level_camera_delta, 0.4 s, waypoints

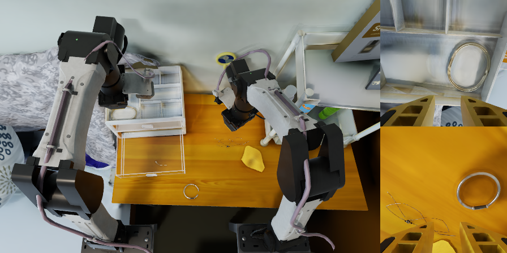R 148 751 285, -1 100 -5, 80 3 60, 22. L -197 598 302, -9 99 10, 12 11 -99, 22. Camera 807, 0 94 34, 100 0 0

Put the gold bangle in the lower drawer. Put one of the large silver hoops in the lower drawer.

R504525514505493499499 L499528509497513500499
